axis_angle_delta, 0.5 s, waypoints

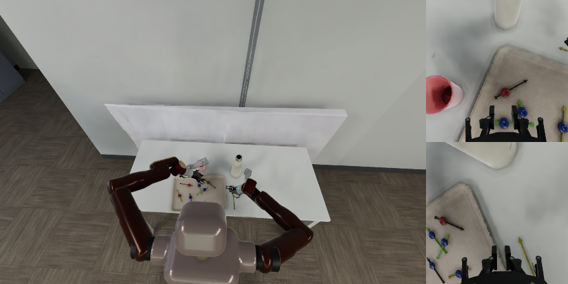R 419 -136 66, 30 29 -91, -29 -88 -38, 13. L 491 71 94, 25 -51 -82, -89 -46 1, 28. Camera -118 -35 1232, 63 4 -77, 7 -100 1

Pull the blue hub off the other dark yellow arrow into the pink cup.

right position: 0.2 2.6 1.8; rotation: 0.30 0.02 -0.96 34.5; gripper: 1.2
left position: -14.1 -2.8 -4.3; rotation: -0.54 -0.21 -0.81 15.9; gripper: 2.7
